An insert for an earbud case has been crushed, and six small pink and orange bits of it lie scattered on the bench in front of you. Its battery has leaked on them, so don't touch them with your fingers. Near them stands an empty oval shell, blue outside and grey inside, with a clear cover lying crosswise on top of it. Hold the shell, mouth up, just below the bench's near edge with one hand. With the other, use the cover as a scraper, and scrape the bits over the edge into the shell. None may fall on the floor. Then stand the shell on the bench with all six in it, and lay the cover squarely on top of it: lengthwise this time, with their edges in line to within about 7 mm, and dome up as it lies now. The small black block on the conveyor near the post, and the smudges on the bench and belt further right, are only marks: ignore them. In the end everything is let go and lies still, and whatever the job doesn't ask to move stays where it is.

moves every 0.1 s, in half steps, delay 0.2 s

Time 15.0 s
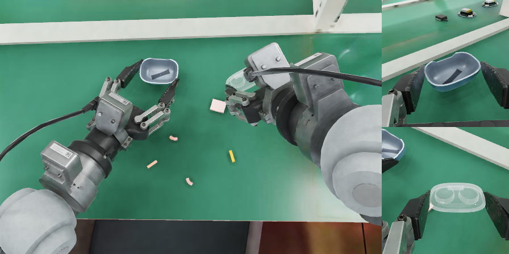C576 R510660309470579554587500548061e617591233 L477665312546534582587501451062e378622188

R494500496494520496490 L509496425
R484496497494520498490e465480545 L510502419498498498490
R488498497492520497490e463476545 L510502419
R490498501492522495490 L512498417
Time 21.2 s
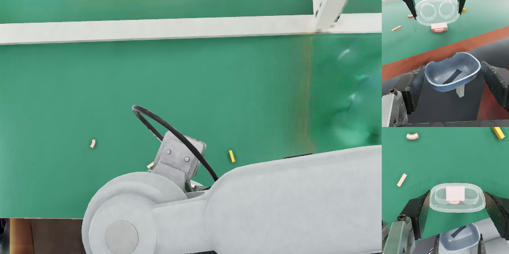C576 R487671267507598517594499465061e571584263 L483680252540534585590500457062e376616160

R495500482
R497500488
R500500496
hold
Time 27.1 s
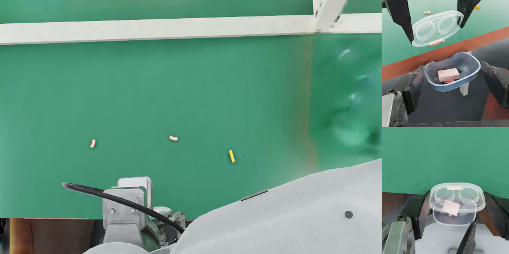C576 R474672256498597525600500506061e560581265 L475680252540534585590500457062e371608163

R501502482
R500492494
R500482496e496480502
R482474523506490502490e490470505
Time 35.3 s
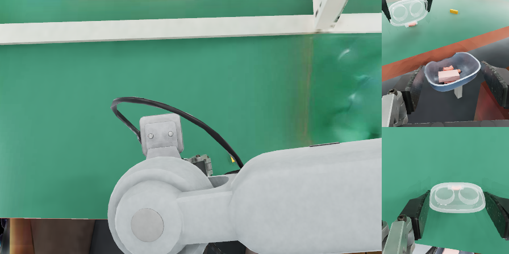C576 R483671273496597524599500516061e576581262 L487680252540534585590500457062e379619158

R509504451e496484502
R506500470
R502500474
R502500478
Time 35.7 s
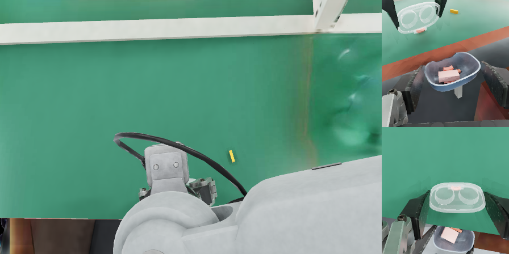C576 R485671266496597524599500515061e576580262 L487680252540534585590500457062e379619158

R502502478
R503502480e492484505
R503502482e490480505
R501500486
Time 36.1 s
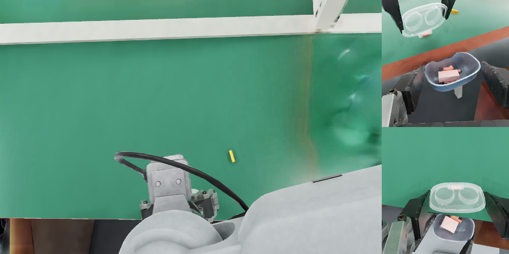C576 R485671263496597524599500515061e576579263 L487680252540534585590500457062e379619158

R501502484
R501502486
R501502492
R500502496
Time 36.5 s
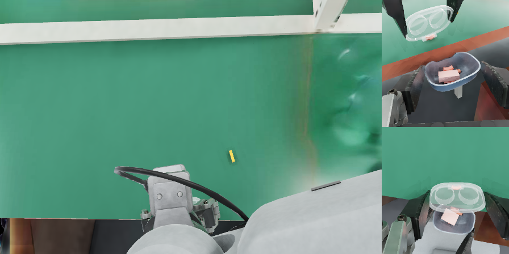C576 R485671260496597524599500515061e575577263 L487680252540534585590500457062e379619158

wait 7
L494500500
L488500499
R503500484 L488500499
R506500468 L494500498
R507500455
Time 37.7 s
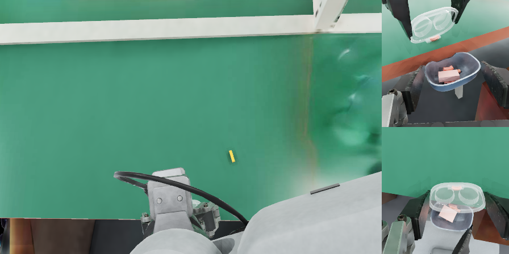C576 R486671259497597524599500515061e574577263 L486680252540533585590501457062e378619158

R507500455e488490503
R504500470e488486505
R501498486
R500490496
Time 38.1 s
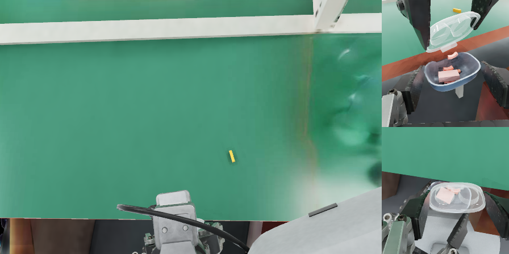C576 R487671251497597524599500515061e573577263 L486680252540534585590500457062e378618158

R500480498
R510472521500514500490
R521470543500528500490
R530480562502532502490 L506500500
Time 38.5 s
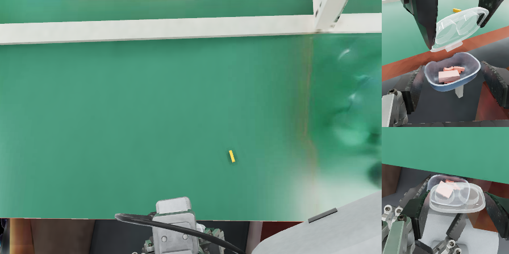C576 R488669251498597523599499512061e574575263 L486680252540534585590500457062e378618158

R533488568502530502490 L514500499500502500490
R528494552500522500490 L516500497
R526498554500522500490 L520498501500504500490
R532502562500526500490 L524500502
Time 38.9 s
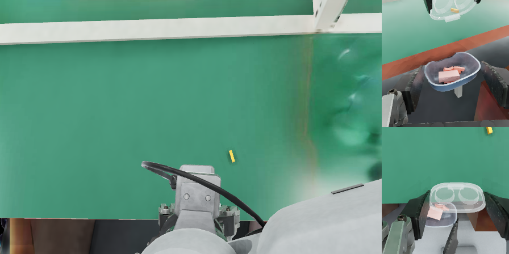C576 R494666262502597524600499493061e579574262 L487680251541534585590500457062e378619158

R530502556502524500490 L522498502502504500490
R530502554502524502490 L518498501
R532504558500526502490 L514502503500504502490
R528502552500522500490 L512502503
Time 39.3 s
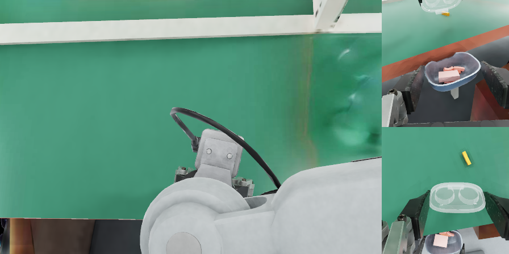C576 R500667273506597524597499477061e583574260 L491679251543533584589500454062e380621158

R523502545500524500490 L506500504
R525502544500532500490 L504500502
R516510533500522500490
R505518514500506502490e504524498
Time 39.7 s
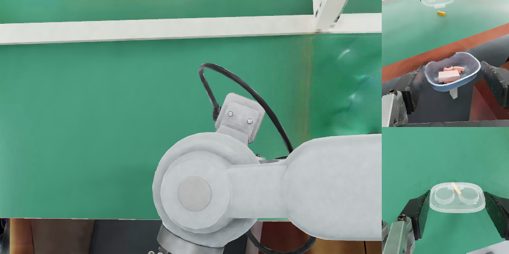C576 R506668282511597522591499459061e586575259 L492680251544534583588501453062e380621158

R498518500e504524498
R500514498
R493504490
R488500479
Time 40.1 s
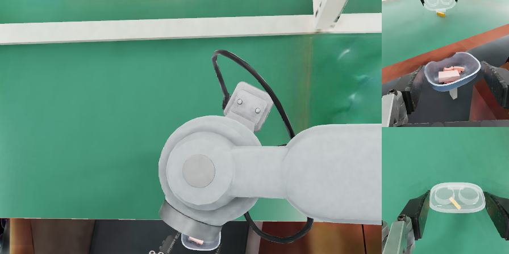C576 R506671283511597522590500456061e586578259 L493679252544534583588501453062e380622158

R479500461496500500490
R477500452
R472498448496498502490
R472498446496498504490e486518503
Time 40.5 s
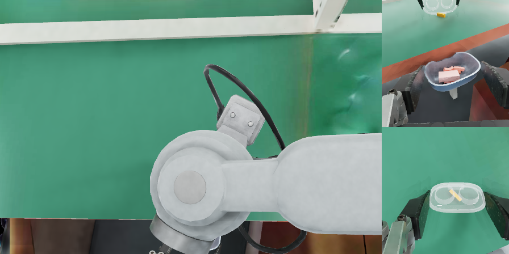C576 R503671277511597520589499455061e584579260 L493680252544534583588501453062e380622159

R482498465e492516501
R484500469496500502490
R484498471
R482498467496498502490
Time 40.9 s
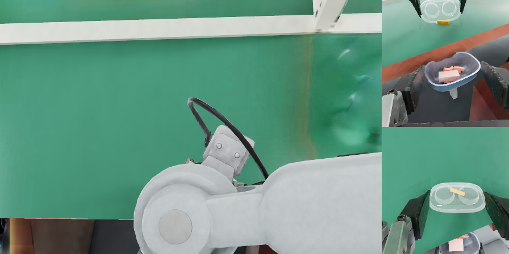C576 R500671270510598518590499455061e581582261 L493680252544534583588501453062e380622159

R487498479
R489498483
R491498483
R491498483
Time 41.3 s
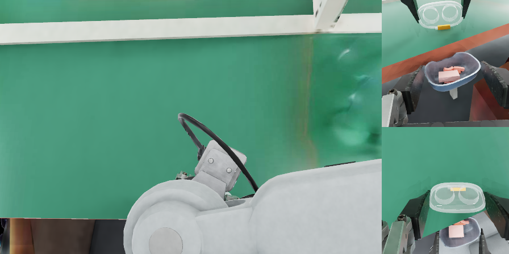C576 R497671265509598516590499456061e579582261 L493680252544534583588501453062e380622159

R493500486
R493500486
R493500484498500502490
R493500488
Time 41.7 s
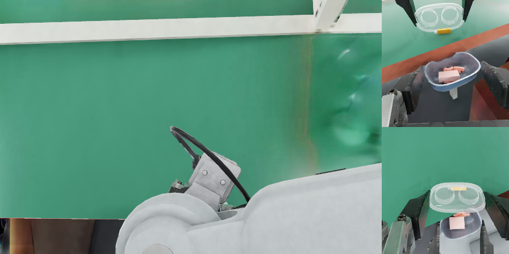C576 R495671261508598516590500456061e577583262 L493680252544534583588501453062e380622159

R496498494
hold
hold
hold
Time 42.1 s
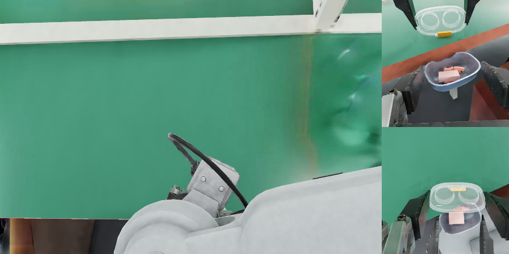C576 R495671260508598516590500456061e576583262 L493680252544534583588501453062e380622159

R493498486
R486498475
R484500469
R486500469
R488500469
R488500469
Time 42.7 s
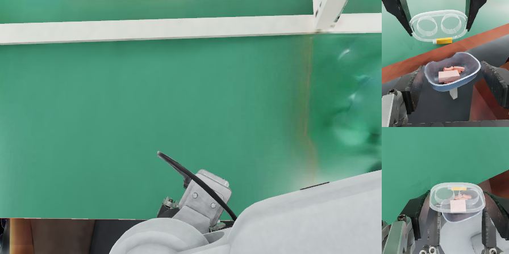C576 R492671255507599516590500456061e573583263 L493680252544534583588501453062e380622159

R493500480
R497500488
R500490498
R502482498
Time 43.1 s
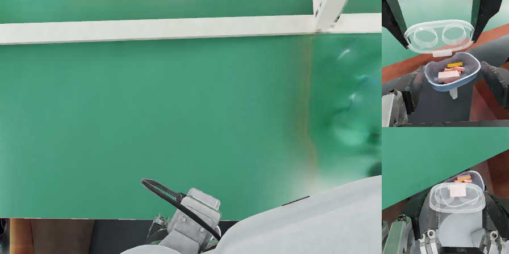C576 R490671251507598516590500456061e569581264 L493680252544534583588501453062e380622159

R518480525508484495490
R535482546514470495490
R546486555516466495490
R549488549516464495490
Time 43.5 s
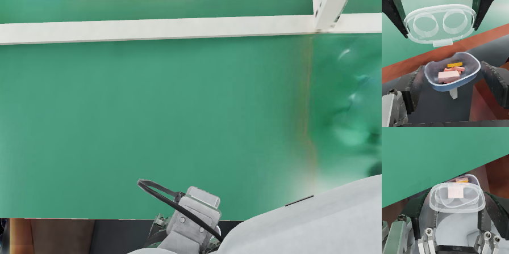C576 R493668254507598521594500466061e572577263 L493680252544534583588501453062e380622159

R547490543516464495490 L500488498
R549490541516464495490 L500476496
R547490537518464497490 L501456492500518498490
R549490535518464499490 L503448486500534498490
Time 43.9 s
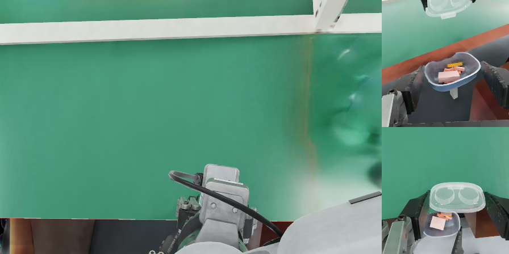C576 R501666264503594533600500491061e584570260 L493678252544534583588501453062e378618160

R548492529516464501490e575448457 L496436500502540500490
R546494529514466501490e577450451 L500432504502540500490
R546494527516466499490 L500446532504540500490
R544494523516466501490 L502466552504540500490
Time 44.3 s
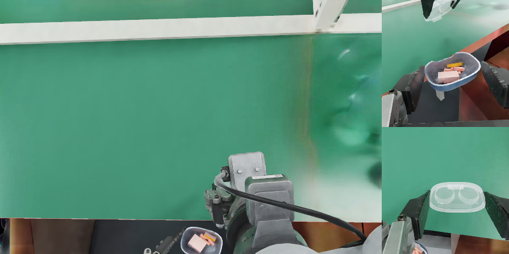C576 R509664272491589544598501518061e599562251 L494668249565535568573499431062e369606168

R539496517514464503490 L497482570506538502490
R539498519512466505490 L493492573506536502490
R535498518512468505490e584506406 L493498575504536502490
R535498518512468505490e576512405 L493498577504536502490
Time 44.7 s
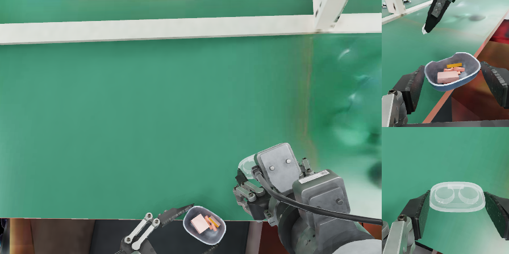C576 R515662277475583550590501544060e615558237 L496664257582534546549499413062e366600178

R527500516513468507490 L493498579504536500490
R527500518513468509490 L493498579504536500490
R523502516511468509490 L493512569502536502490
R523504518511468509490 L494524559502536502490
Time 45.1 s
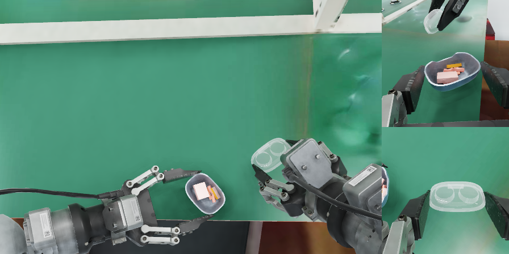C576 R518661279457575549575500566060e628559221 L496665268592533520522499402062e370609189

R515502519511468509490 L495534536500536500490
R515502519511470511490 L494530523502536500490
R509500517509468511490e509516485 L493522515502520502490
R509502515507468512490e502516498 L495512514
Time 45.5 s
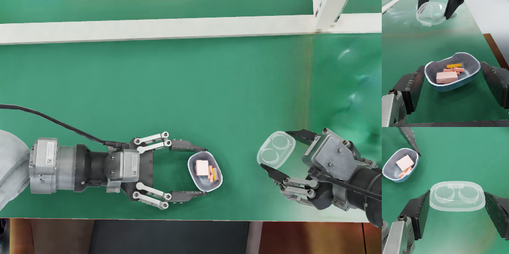C576 R519660281439567541556500583060e632561212 L496670274594533494493500400062e378619202

R503500518507468514490 L498506502500500500518
R501504516507468514490 L500502498500500498518
R499506514507468514490 L500500498500500498515
R497506512505466514490 L500500498498500500505
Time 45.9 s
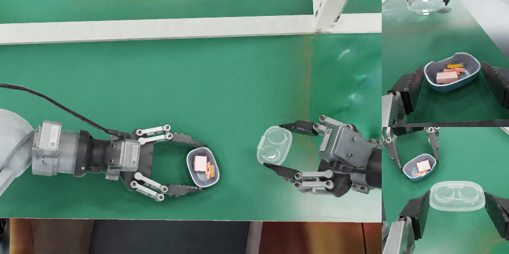C576 R518659282423558527533501594060e631563215 L495671276594534492492501400074e381621206

R497506510503466514490 L482490499
R497504514503468514490e472530552 L466478500
R497506512503470514490e471534548 L444468508
R497504512501472514490 L438460508
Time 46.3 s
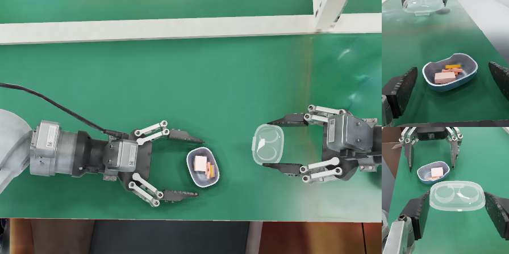C576 R515659282413548506508501600060e626565225 L492670275594534492492499400079e380619205

R499506510501480508490 L450468507
R501506512501480508490 L450468507
R498502504499474510490 L446462504
R501506510501480508490e476544528 L446466508
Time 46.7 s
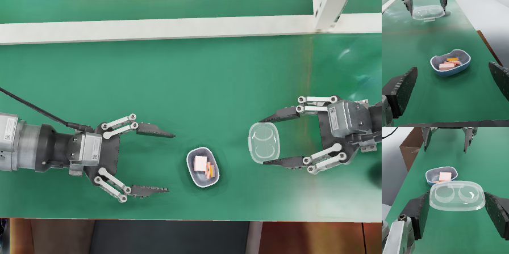C576 R514659282409540490489501599060e620572234 L482663276594533491491499400079e375614203

R503506510499478510490e470558526 L453472509
R502502506497470514490 L452472507
R482506507499482508490 L465480508
R470512506 L484492505
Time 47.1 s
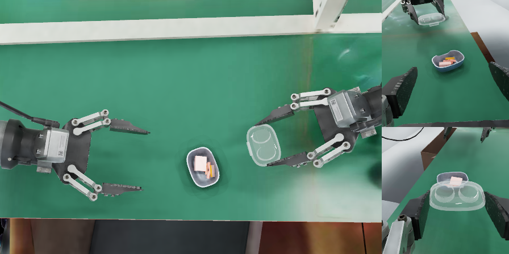C576 R513658281410531470468500595060e614579240 L472657277594533491491499400079e372610202

R455514485e500524496
R440514474e500530496 Le494484506
R457502483 Le492482507
R465502486
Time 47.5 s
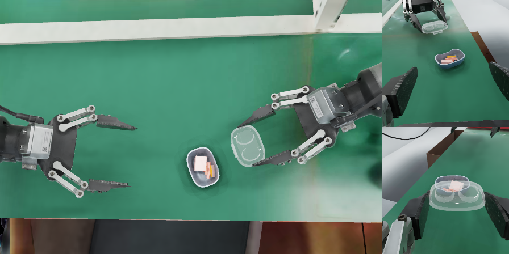C576 R505662280410532469468500595060e609584243 L471656277594533492492500400079e371608201

R465508488
R461510483
R475510486e500522494
R481510489e501526492
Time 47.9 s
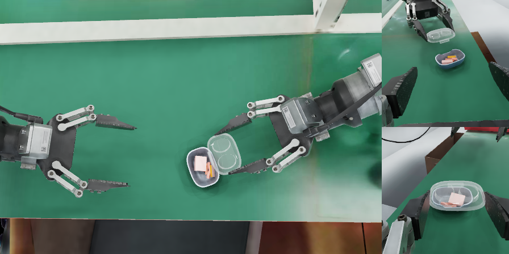C576 R498662278410531469468500595060e608587244 L470656277594534492492500400079e371606202

R484506495
R484506495 Le497486508
R486506495 Le495486508
R486506495
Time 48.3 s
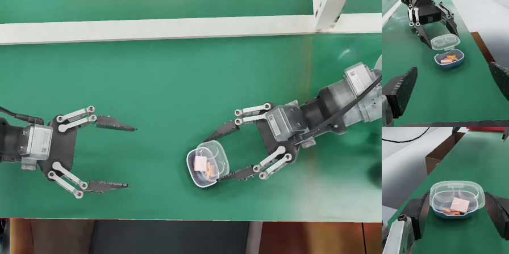C576 R494664276410531469468500595060e608590243 L470656277594533492492500400079e371606202

R488508495e500518496
R487508493e500520494
R492504497
hold
